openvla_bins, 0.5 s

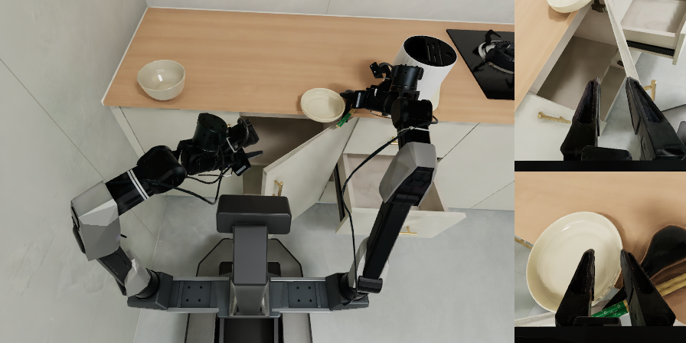R 274 -236 838, -57 -37 74, 82 -19 54, 27. L -3 -61 691, 69 -20 69, 43 88 -17, 27. Camera 836, 3 -54 -84

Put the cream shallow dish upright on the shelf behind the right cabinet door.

113 124 156 122 131 122 68 128 128 128 128 128 128 67
